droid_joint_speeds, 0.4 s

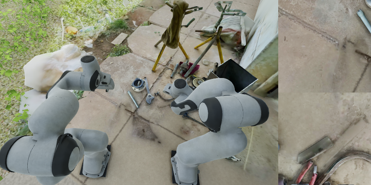R joints 16 -4 -9 -158 -40 165 -66, 419 -232 172, 27 -12 -96, 41 91 0, 26. L joints -1 -38 0 -158 -1 120 44, 333 299 324, 1 -1 -100, 2 -100 1, 78. Camera -196 8 1134, 55 3 -83, 8 -100 1

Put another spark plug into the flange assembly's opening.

[-0.01, -0.20, -0.25, -0.22, 0.59, -0.14, -0.63, 0.68, 0.00, 0.00, 0.00, 0.00, 0.00, 0.00, 0.00, 0.00]
